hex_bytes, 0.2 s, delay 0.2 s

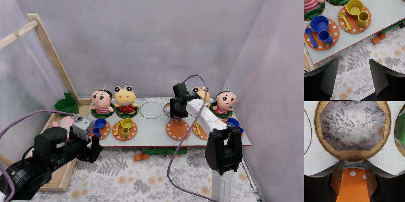R 163 678 554, -1 85 53, 100 0 2, 41. L -214 553 299, 38 50 77, 90 -1 -44, 64. Camera 810, 2 71 70, 100 -3 0

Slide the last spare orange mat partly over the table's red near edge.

7E480B7E78008008008DB800800800800800800468
